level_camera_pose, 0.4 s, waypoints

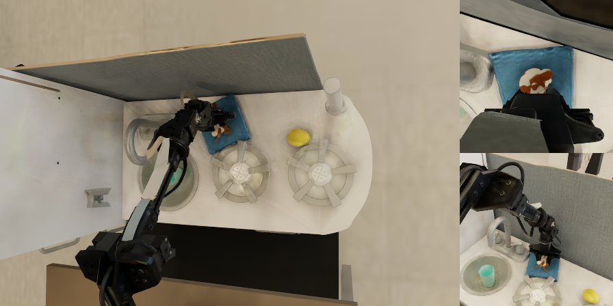R -260 701 82, -2 100 6, 96 1 28, 22. Camera 732, -31 95 2, 95 31 0
R435675271498600506596501528022

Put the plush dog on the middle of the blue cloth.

R435675271498600507596500528056
